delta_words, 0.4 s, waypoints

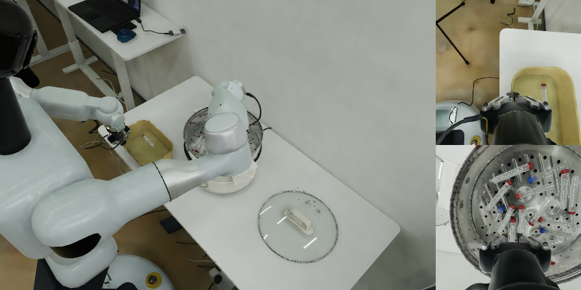R 82 997 877, 18 96 21, -77 0 64, 22. L -404 1106 948, -7 95 29, 75 -14 65, 4. Camera 1153, 0 76 65, 100 0 0

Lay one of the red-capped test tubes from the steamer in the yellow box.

R down 4 away 2 tipaway 0 close 11 L right 0 close 4
